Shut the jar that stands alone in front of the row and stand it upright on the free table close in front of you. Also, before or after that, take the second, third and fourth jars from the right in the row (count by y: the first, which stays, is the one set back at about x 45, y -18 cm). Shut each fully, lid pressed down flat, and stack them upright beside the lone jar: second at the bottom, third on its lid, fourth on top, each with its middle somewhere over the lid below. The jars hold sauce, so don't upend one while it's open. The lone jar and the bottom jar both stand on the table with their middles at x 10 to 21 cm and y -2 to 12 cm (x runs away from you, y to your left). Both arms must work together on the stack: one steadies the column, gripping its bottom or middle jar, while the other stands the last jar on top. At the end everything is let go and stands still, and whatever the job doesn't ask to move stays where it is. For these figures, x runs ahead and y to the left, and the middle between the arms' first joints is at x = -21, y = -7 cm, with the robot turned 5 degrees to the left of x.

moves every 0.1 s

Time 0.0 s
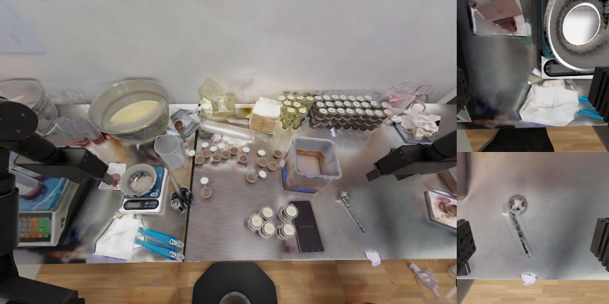C558 R619616305500600504600499504080e629598238 L406617301500600502600500499080e406599234

L510503503500502500500e504500501
L537511508499507499500e513499504
L573519512497512499500e527498508
L602523511497516499500e538495511
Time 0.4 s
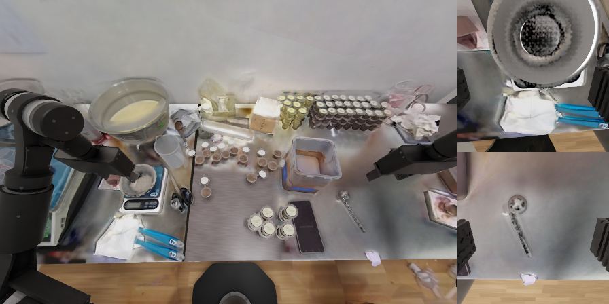C558 R619616305500600504600499505080e629598238 L427622306501600500599499487080e413598236

L618522505498519500500e545493512
L620519496499520501500e547491511
L610515488501518501500e544490508
L587510485501514501500e535491505
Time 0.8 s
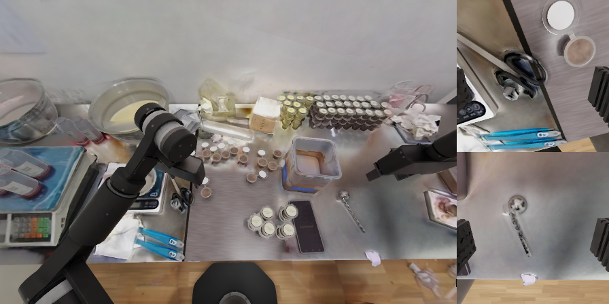C558 R619616305500600504600499505080e629598238 L474629305500600500593500463080e430594241

L553506488501509501500e522494503
L520502494500504500500e508498500
L503502497
L499502499
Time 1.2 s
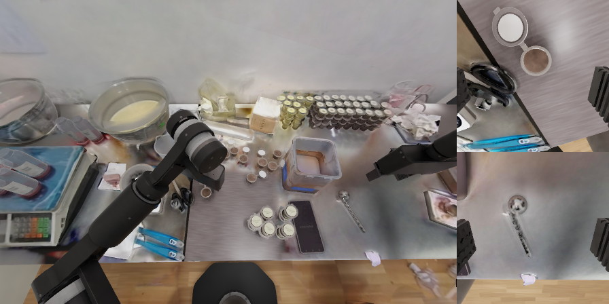C558 R619616305500600504600499504080e630598238 L483630304500600501591500458080e435592242

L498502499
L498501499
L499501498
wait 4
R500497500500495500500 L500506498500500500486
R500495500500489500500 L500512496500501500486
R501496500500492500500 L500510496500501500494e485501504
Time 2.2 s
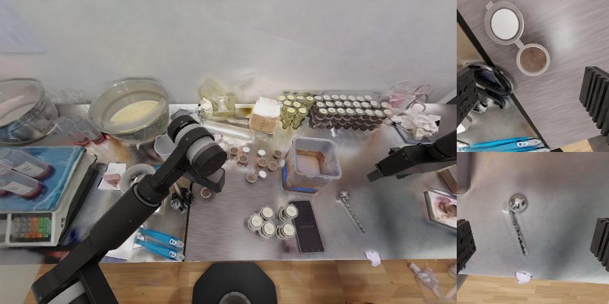C558 R619615305500600504599500513080e631597238 L484633302501600500590499457068e434593241

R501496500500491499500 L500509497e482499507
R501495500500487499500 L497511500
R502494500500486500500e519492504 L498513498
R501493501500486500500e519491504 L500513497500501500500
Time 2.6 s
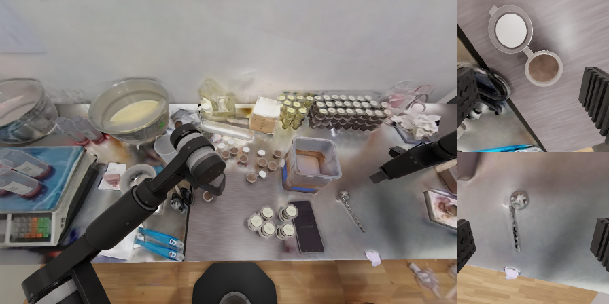C558 R619613305499600504595500532080e636595239 L484637302501600501590500456068e429594242

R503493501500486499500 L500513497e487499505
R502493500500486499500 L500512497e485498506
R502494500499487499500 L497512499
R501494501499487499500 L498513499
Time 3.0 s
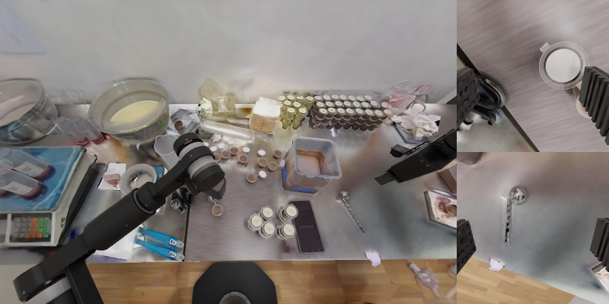C558 R619610305500600503586499551080e641592241 L484642301501600501590500456068e425594242

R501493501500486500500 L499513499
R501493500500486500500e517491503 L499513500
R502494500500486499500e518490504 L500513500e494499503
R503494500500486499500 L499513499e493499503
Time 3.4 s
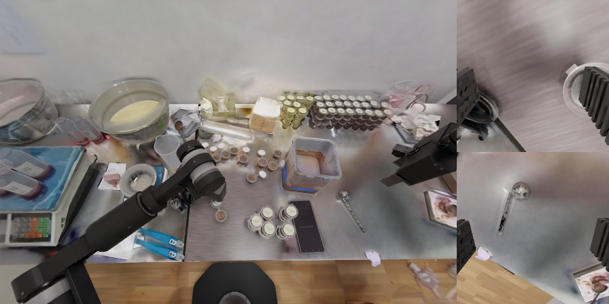C558 R619607305499600502573499568080e647588243 L484647301501600501590499456068e424595242

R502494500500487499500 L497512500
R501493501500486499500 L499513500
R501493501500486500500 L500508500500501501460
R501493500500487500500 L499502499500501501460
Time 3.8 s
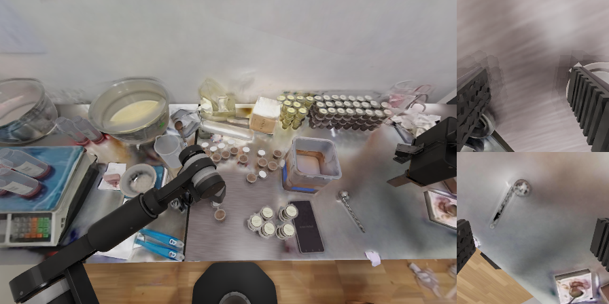C558 R619605305499600502557499582080e651585244 L484651301500600501590500455042e423595241

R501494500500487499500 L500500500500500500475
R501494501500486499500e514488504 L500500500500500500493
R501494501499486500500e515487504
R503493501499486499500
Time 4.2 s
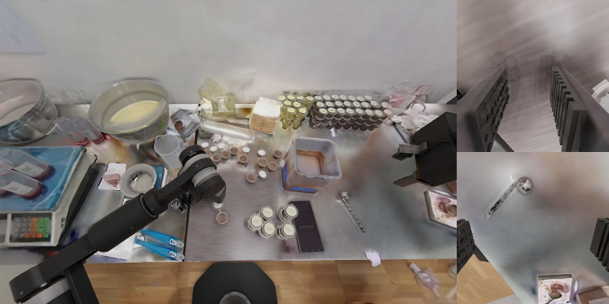C558 R619602305499600501539500592080e655581246 L484651301500600501589500455028e423595241

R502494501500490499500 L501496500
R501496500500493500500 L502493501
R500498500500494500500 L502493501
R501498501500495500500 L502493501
